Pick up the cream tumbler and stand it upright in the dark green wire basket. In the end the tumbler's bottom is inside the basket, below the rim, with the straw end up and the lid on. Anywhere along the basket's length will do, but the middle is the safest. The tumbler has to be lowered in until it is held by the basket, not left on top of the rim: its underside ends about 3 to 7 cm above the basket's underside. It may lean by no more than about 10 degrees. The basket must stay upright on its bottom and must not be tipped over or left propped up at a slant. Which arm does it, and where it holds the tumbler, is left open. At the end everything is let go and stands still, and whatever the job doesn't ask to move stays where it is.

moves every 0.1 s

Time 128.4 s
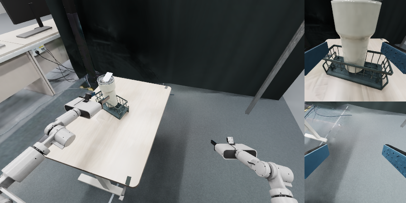C543 R603692368498565576600502501094e607640238 L424640414535521591594498465094e379627274 E500543

hold
hold
hold
hold
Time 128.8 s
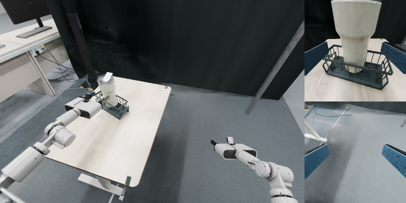C543 R603692368498565576600502501094e607640238 L424640414535521591594498465094e379627274 E500543

done
